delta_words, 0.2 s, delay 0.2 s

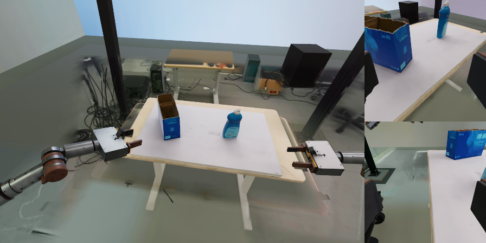R 478 589 466, -97 19 17, 17 0 98, 72. L -199 530 518, 76 30 58, 61 0 -80, 72. Base. Camera 751, 1 65 76, 100 -1 0

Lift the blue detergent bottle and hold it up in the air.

R right 0 close 1 L right 0 B517492509
